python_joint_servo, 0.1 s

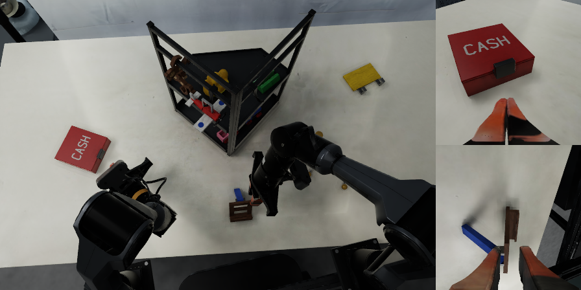R joints 31 106 -66 29 66 112, 183 -37 106, -34 26 -90, -94 -4 34, 21. L joints -41 113 -21 -82 -62 4, 302 330 45, 68 57 -46, 64 -77 0, 0. Camera 73 59 874, 31 -2 -95, -8 -100 -1
right.servo_j([0.541, 1.845, -1.146, 0.500, 1.156, 1.946])
right.gripper.move(0.021)
left.servo_j([-0.713, 1.977, -0.366, -1.433, -1.074, 0.073])
left.gripper.move(0.000)

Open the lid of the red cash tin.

right.servo_j([0.534, 1.841, -1.156, 0.489, 1.169, 1.955])
